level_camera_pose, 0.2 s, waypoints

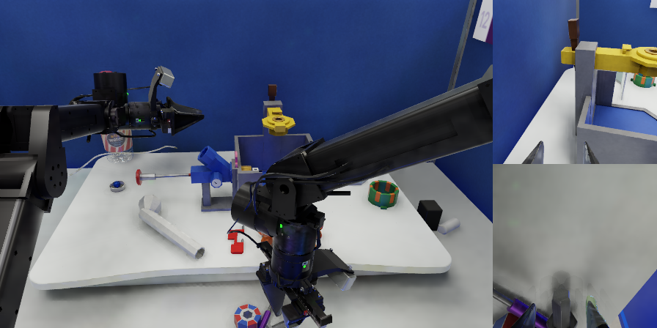R 59 489 405, -4 100 -4, 41 -2 -91, 33. L -108 312 794, 95 9 29, 30 0 -96, 28. Camera 465, 0 48 88, 100 0 0
R515622351496600496541498409033 L473578449595509529530500404028

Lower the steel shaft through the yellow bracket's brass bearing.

R515625351496600496542498409033 L473578449595509529530500404029
